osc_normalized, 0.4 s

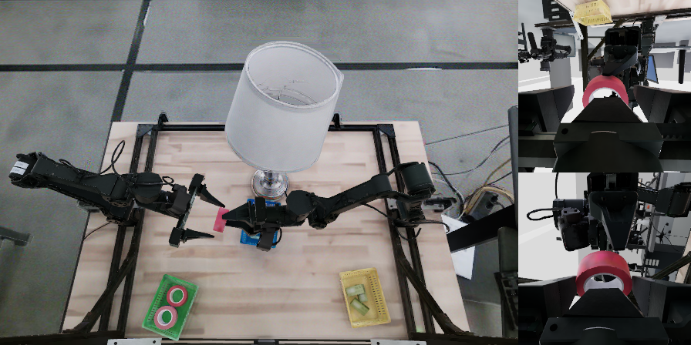R -81 100 283, -11 98 15, 5 15 -99, 58. L -80 130 272, -26 -94 -22, 96 -26 0, 78. Camera -311 9 1052, 42 1 -91, 1 -100 -1

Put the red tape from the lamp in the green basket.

[0.000, 0.000, 0.000, 0.000, 0.000, 0.000, 0.56, -0.014, -0.050, 0.071, -0.001, -0.009, -0.007, 0.02]
